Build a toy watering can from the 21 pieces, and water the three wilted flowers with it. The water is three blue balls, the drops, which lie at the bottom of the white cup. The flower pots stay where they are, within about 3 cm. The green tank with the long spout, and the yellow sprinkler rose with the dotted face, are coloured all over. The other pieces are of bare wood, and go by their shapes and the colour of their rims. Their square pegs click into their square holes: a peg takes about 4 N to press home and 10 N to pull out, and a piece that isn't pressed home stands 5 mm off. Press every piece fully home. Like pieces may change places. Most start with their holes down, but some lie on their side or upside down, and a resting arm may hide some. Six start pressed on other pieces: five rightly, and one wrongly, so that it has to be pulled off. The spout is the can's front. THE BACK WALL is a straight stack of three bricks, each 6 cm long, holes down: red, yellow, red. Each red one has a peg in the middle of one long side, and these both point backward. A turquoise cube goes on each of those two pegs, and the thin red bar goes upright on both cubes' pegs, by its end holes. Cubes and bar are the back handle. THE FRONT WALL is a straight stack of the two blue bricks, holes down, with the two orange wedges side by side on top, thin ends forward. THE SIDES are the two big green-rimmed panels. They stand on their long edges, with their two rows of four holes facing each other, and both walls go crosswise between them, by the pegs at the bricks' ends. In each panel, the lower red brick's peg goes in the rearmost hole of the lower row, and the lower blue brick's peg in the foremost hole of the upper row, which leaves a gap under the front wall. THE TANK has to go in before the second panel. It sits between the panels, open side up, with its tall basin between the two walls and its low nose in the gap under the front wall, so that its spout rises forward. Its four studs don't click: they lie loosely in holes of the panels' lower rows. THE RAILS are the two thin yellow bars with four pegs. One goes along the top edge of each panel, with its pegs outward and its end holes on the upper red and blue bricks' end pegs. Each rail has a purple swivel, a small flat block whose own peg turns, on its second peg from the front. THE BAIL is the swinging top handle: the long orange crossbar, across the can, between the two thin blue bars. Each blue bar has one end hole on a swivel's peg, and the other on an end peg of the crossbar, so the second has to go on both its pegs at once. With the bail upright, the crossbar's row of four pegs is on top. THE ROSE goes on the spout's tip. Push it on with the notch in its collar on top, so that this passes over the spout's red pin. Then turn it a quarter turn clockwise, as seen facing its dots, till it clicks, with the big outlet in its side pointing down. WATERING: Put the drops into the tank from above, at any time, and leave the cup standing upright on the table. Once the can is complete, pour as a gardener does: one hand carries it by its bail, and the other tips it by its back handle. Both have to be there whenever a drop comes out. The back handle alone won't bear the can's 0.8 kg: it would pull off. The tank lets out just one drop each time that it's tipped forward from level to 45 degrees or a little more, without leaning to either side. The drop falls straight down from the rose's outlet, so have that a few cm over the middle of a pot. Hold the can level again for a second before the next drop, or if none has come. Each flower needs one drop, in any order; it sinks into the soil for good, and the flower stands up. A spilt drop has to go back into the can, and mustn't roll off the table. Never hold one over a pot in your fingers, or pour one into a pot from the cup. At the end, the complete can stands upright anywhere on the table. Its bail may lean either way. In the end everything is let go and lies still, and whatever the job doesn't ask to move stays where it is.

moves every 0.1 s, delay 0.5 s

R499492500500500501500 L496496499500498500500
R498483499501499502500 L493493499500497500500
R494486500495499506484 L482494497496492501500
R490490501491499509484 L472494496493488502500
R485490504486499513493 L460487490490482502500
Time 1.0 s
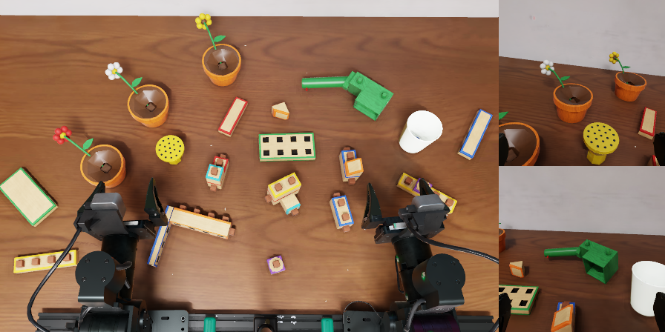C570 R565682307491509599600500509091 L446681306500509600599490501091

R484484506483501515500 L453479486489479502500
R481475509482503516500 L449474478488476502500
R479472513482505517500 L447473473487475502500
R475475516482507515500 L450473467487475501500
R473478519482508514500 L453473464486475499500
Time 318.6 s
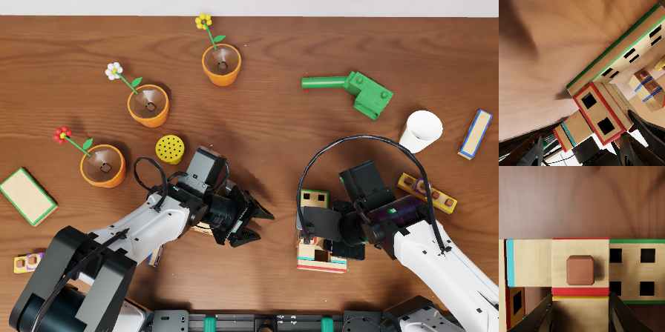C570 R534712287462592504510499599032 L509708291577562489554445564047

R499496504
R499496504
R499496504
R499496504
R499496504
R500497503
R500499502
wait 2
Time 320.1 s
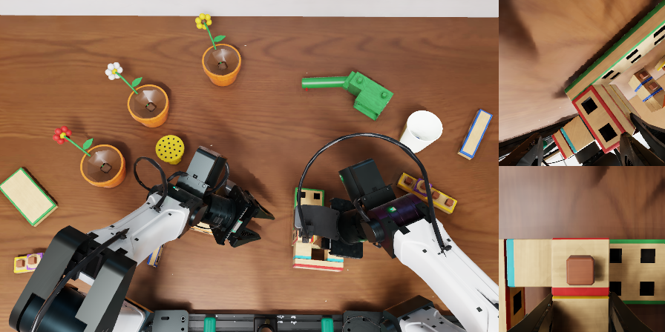C570 R532711287459591504509500600032 L509708291577562489554445564047

R503500500 L498498503502500500500
R504499499500501499500 L496496505505500501500
R506496499 L489490512513500502500
R508492499 L482484518521501504500
R510488500501501498500 L472476525531502507500
R512485502502502498500 L464472529538502511500
R515484509502506495500 L456468531544503515500
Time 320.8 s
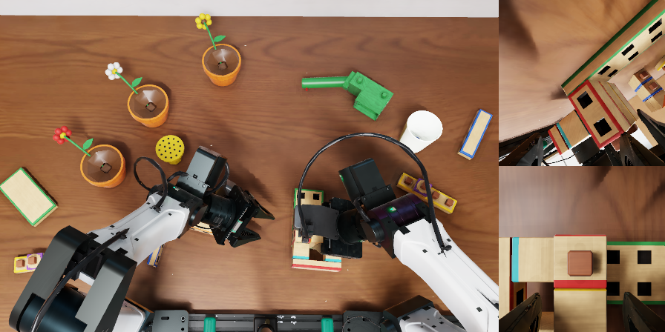C570 R532711287458590504509500600051 L509708291577562489554445564047

R518484515502510492500 L450467530547503520500
R521485530504518488500 L444467525546503525500
R525487541505526485500 L440468520544503529500
R528488552506536484500 L437470514541502534500
R529487559508543484500 L435470510539501537500
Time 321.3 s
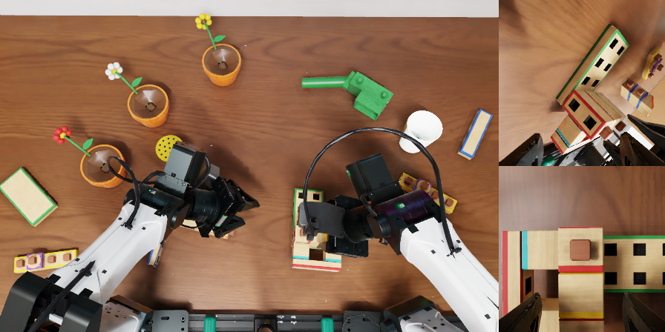C570 R534706287458591504510501599051 L499699298573568509556432548047

R530485564512549486500 L434470503536500540500
R532483565514553487500 L433470497532499542500
R532487563516554491539 L436474490527498543500
R529490563518554494539 L440476487522497542500
R528505559520553497518 L450482487516496537500
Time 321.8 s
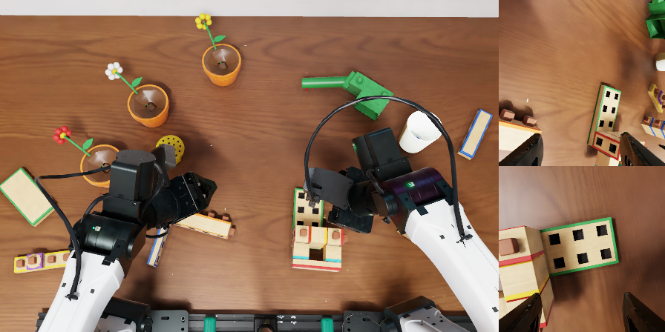C570 R539696305472593522536489592051 L476684303549569553578438507047

R527516556521552499500 L459486487511496532500
R528530546522551501500 L471491491507497524500
R529541538523551503500 L479494494504498517500
R532549523524550505500 L487497497501499511500
R535554512524549507500 L492499498500499508500
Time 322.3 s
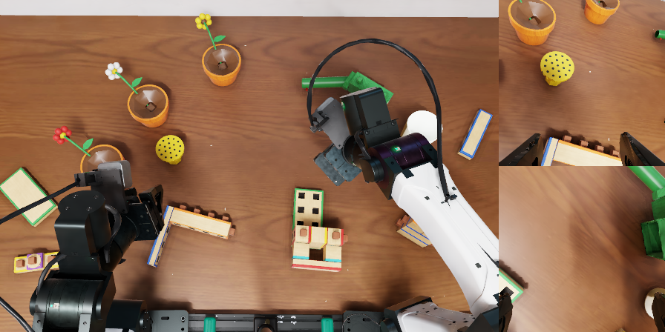C570 R546690331496587550577471557089 L455674299519560577597475496047

R538549500525546508500 L494499499500500505500
R538543494526543509500 L495499499500500504500
R537536487523537507500 L497499499500500503500
R534531484519531505500 L498499499500500503500
R529523484512524502500 L498499499
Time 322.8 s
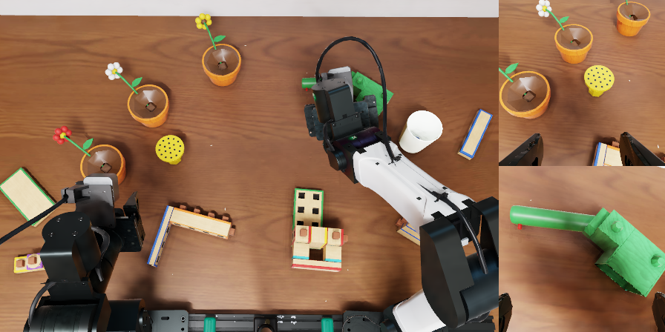C570 R550701355523565572596472495090 L447672296503556583600497499047

R525518485507518500500 L499499499
R521511487504513498500 L498499499
R518508487502510497500 L498499499
R516508486500508496500 L498498499
R515508486499507496500 L498499499
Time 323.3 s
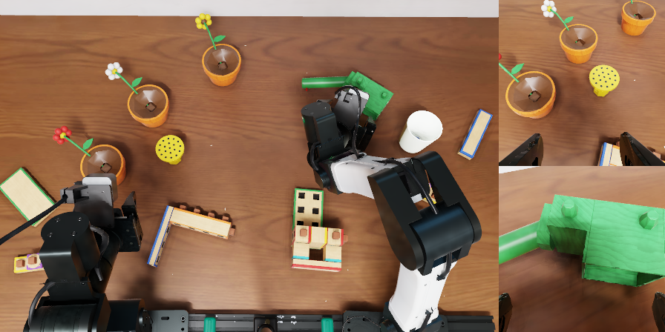C570 R558714359545547576587497451090 L446672296501556583600499500047

R514509486499507495500 L498499499
R514509486499507495500 L498498499
R515509486498507495500 L498498499
R515508486498506496500 L498498499
R514508486498506496500 L498498499
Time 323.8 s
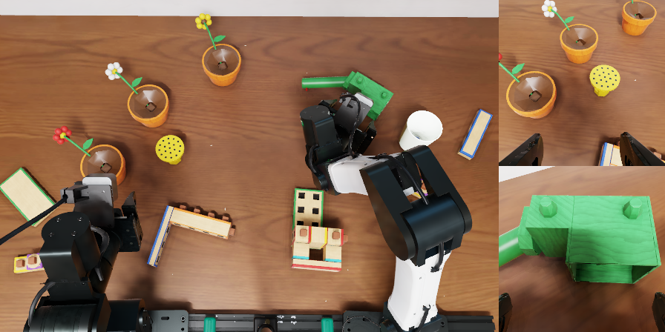C570 R560716359549543575583502444090 L446672296501556583600499500047

R514508486498506496500 L498498499
R514508486498506496500 L498498499
R514508486498506496500 L499497500
R513508486498506496500 L500497500
R512506489499506496500 L500497500
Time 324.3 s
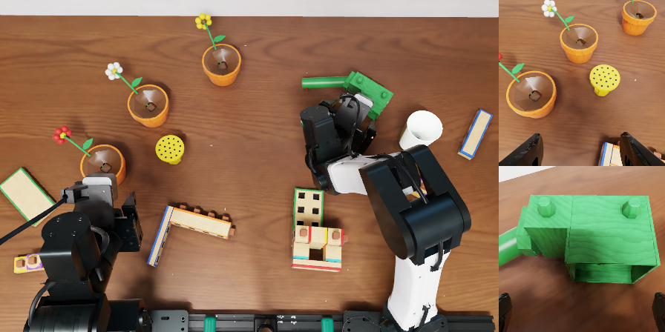C570 R560716359550543575583502444090 L446672296501556583600499500047

R509504492500504497500 L500497500
R507504493499503498500 L500497500
R506504494499503498500 L500497500
R506503495499503498500 L500497500
R506503495499503498500 L500497500
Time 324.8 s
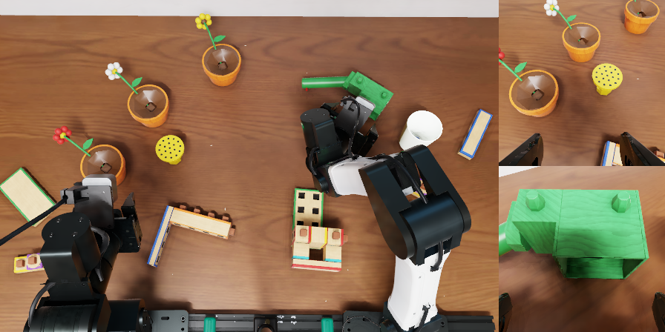C570 R561717357552543574582501442090 L445672296500557582600500500047

R505503496499502498500 L500497500
R505502496 L500497500
R505502496 L500497500
R505503496500502498500 L500497501
R505503496 L500497501
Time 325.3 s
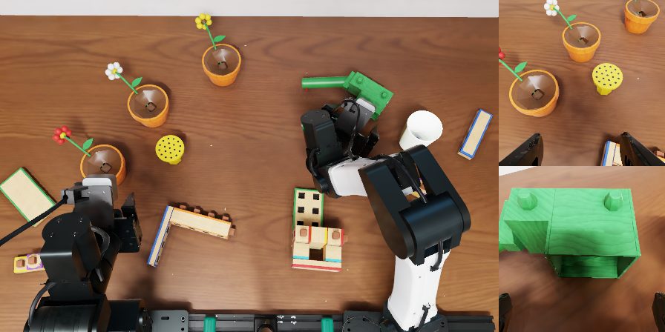C570 R562717356553543573581500441090 L445672296500557582600500500047

R505503496499502498500 L500497500
R505504495499502498500 L500497500
R505503495499502498500 L500497501
R506504496499502498500 L500497501
R508504498499502498500 L500497501
R511505502499502498500 L500497501
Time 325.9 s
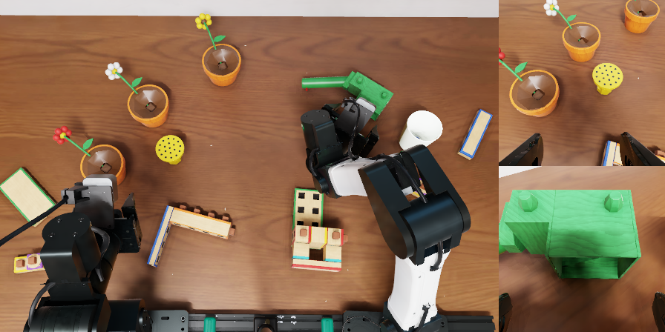C570 R562717356553542574581501441090 L445672296500557582600501500047

R513506507 L500497501
R514507512500502499500 L500497501
R513506516 L500497501
R511505518 L500497501
R511505518 L500498500
R509505516
R507504514
R505503511
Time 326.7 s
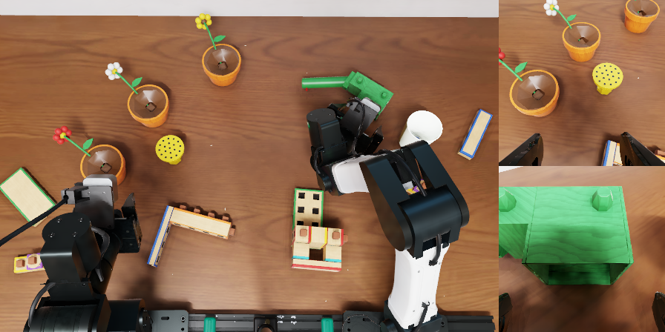C570 R566720358555542572579501439090 L445672296500557582600501500047

R504502510
R503501508
R502500506
R502499505
R502498505
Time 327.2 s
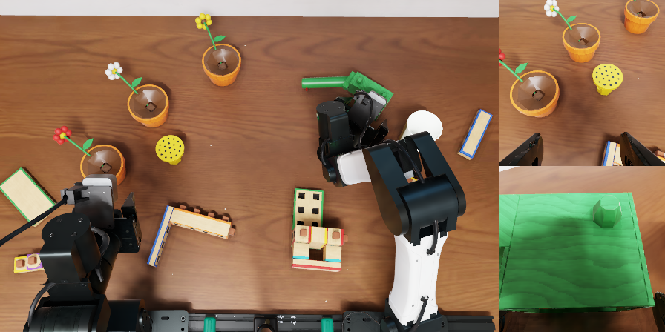C570 R570722363555542572579501439090 L445672296500556583600501500047

R502499504
R501498504
R501498504
R501498504
R501499504
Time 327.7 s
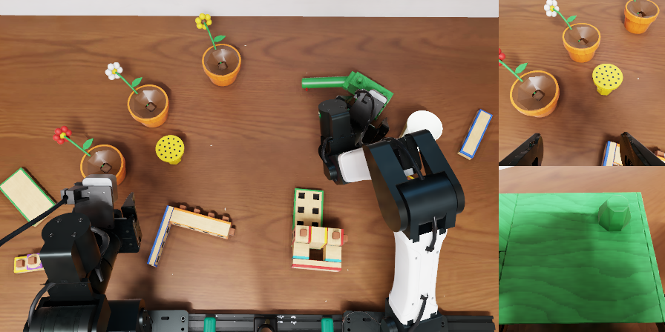C570 R571723364555543572579501439090 L445672296500556583600501500047

R501499504
R502499503
R502499503
R502499503
R501499502
R501499502
R501499502
R501499502
R501499502
R501499502
R501499502
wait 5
R500500500500500500460
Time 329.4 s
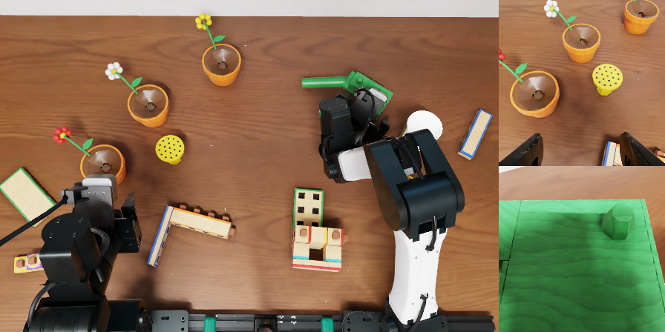C570 R571723365555542572580501439090 L445672296500556583600501500047

R500500500500500500460
R500500500500500500460
R500500500500500500460
R500500500500500500460
R500500500500500500460
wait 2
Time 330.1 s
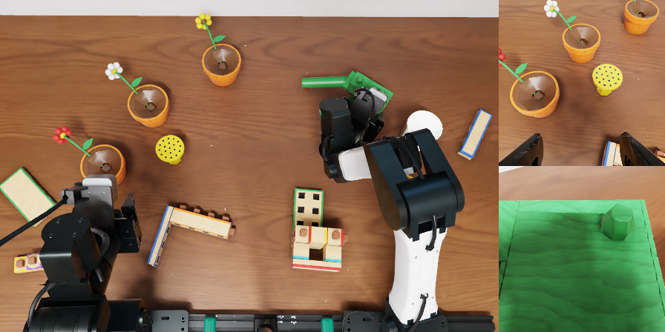C570 R571723365555542572580500439063 L445672296500556583600501500047

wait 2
R500494500
R501489501501500501490
R505480501503503502490
R510471501505506503490
R519456502511511506490
R526442505518516510490
R534426507528522514490
R540415508536527517490
R547413502540530519490
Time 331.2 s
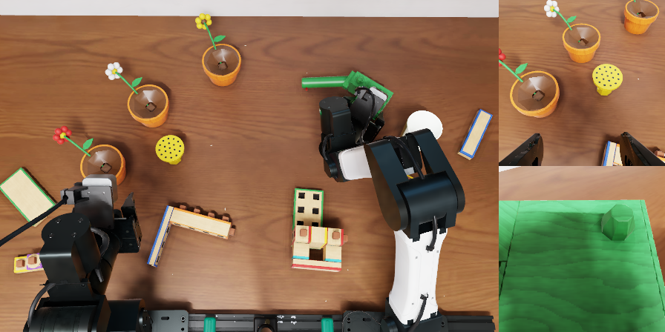C570 R571722365555543571579499439063 L445672296500556583600501500047

R551415496543532520490
R551418490544532519490
R550419487545532518490
R550424482540529514490
R551426478536528510490
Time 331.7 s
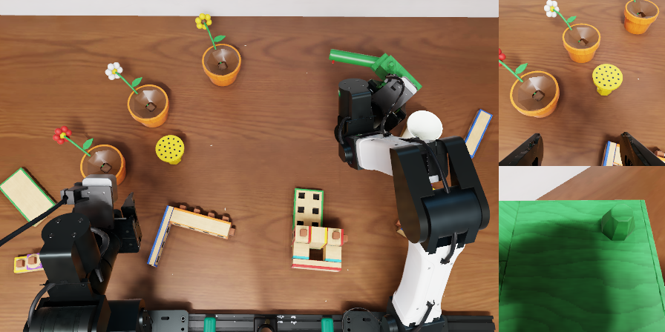C570 R585705367567537565560525424063 L445672296500556583600501500047

R555435473522524503490
R557443471509521498490
R560452466491517493490
R562456463478515490490
R561459458466511489490
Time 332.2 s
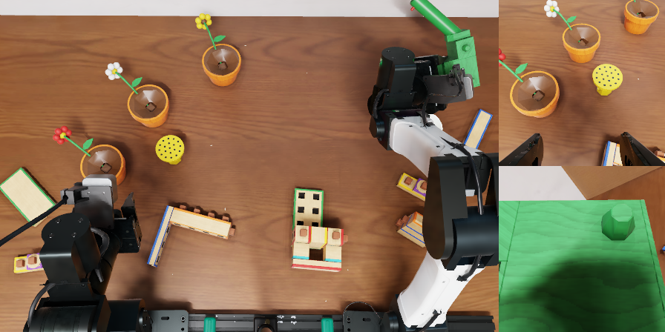C570 R606683365583526549523565427063 L445672296500556583600501500047

R560459455459509490490
R557459451456507492490
R554458449455506494490
R550458445454505497490
R546458442454504500490
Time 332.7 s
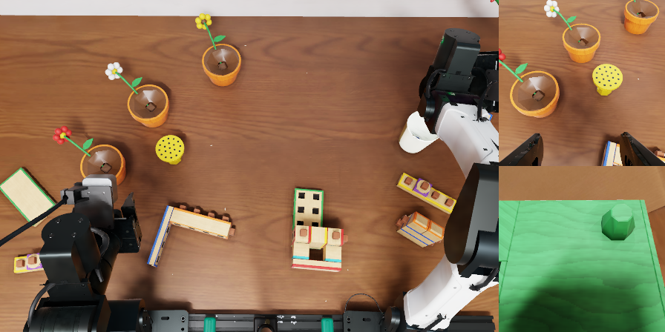C570 R630675354592527526508553416063 L445672296500556583600501500047

R542457439454503503490
R539456437455503505490
R534456434457502508490
R530456432457501510490
R525457430458501513490
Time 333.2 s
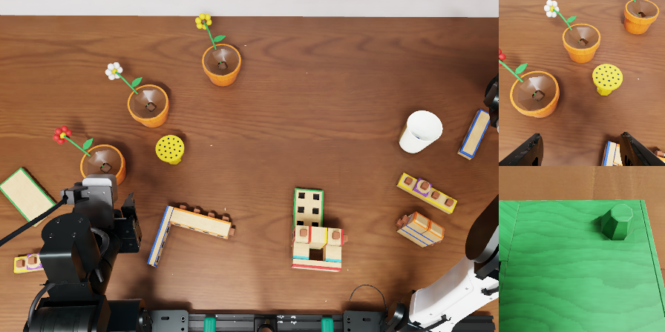C570 R655670332594534497501490401063 L445672296500556583600501500047

R521457429459500515490
R515457428461499518490
R511458427461499520490
R505457426463498522490
R501457426464498524490
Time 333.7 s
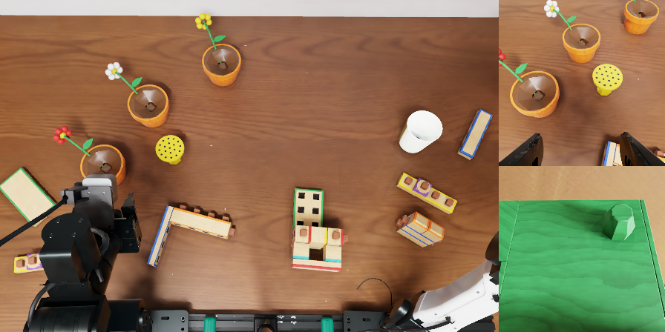C570 R673664304587539469505431428063 L445672296500556583600501500047

R494458425466497527490
R491458425468497529490
R485460428470497531490
R481461431472496532490
R479469445477494531490
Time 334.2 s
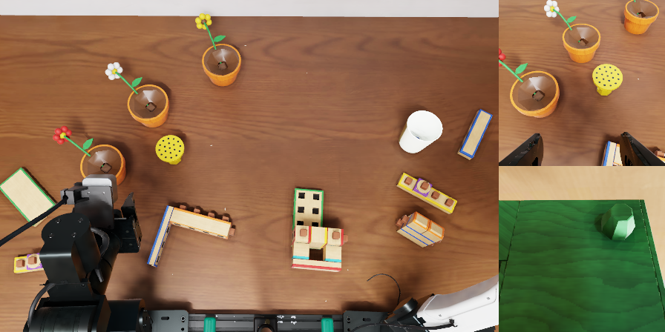C570 R681656270570543443537410478063 L445672296500556583600501500047

R479476457481493530490
R483489483488490525490
R488501502493489521490
R491517525498487516490
R494530540501487513490
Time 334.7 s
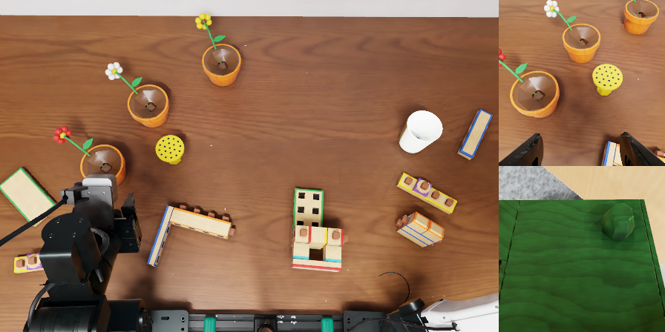C570 R678649243550546427573432507063 L445672296500556583600501500047

R491544554503486513490
R489553558504487514490
R483555556504489513490
R479554555504491512490
R473553552504492512490
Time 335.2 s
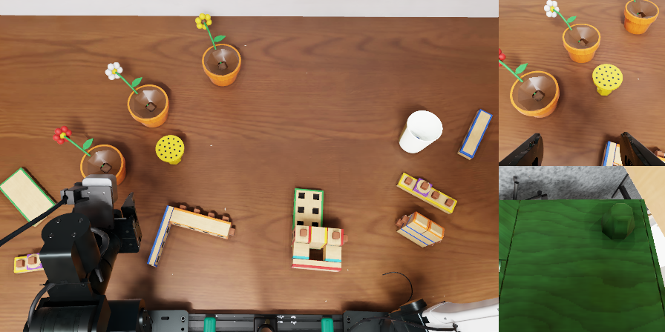C570 R674651239543552426588460523063 L445672296500556583600501500047

R469553550504493512490
R463552546503494512490
R458552544502494512490
R454551539501495512490
R452550535500495513490
